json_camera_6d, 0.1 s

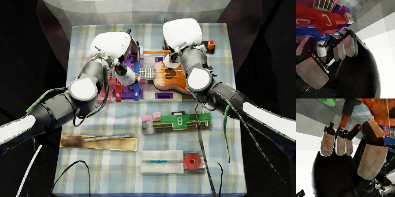R 54 -130 901, -61 15 78, -2 98 -21, 6, tips 41 90 67, 44 64 77, 26 79 3, 39 82 -12, 57 74 -22. L -34 -82 859, 69 26 67, 0 -94 35, 35, tips 23 -102 81, 24 -46 86, 19 -76 14, 35 -76 4, 52 -75 -7. Camera 869, -3 -34 -94
{"right": {"position": [0.054, -0.130, 0.901], "rotation": [0.790, 0.144, 0.596, -0.021, 0.978, -0.209], "gripper": 0.006, "thumb": [0.041, 0.090, 0.067], "index": [0.044, 0.064, 0.077], "middle": [0.026, 0.079, 0.003], "ring": [0.039, 0.082, -0.012], "little": [0.057, 0.074, -0.022]}, "left": {"position": [-0.034, -0.082, 0.859], "rotation": [-0.721, 0.242, 0.650, 0.004, -0.936, 0.353], "gripper": 0.035, "thumb": [0.023, -0.102, 0.081], "index": [0.024, -0.046, 0.086], "middle": [0.019, -0.076, 0.014], "ring": [0.035, -0.076, 0.004], "little": [0.052, -0.075, -0.007]}}

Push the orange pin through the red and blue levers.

{"right": {"position": [0.049, -0.129, 0.901], "rotation": [0.786, 0.144, 0.601, -0.021, 0.978, -0.206], "gripper": 0.000, "thumb": [0.041, 0.090, 0.067], "index": [0.044, 0.064, 0.077], "middle": [0.026, 0.079, 0.003], "ring": [0.039, 0.082, -0.012], "little": [0.057, 0.074, -0.022]}, "left": {"position": [-0.036, -0.083, 0.858], "rotation": [-0.720, 0.241, 0.651, 0.002, -0.937, 0.349], "gripper": 0.000, "thumb": [0.023, -0.103, 0.081], "index": [0.024, -0.046, 0.086], "middle": [0.019, -0.076, 0.014], "ring": [0.035, -0.076, 0.004], "little": [0.052, -0.075, -0.007]}}
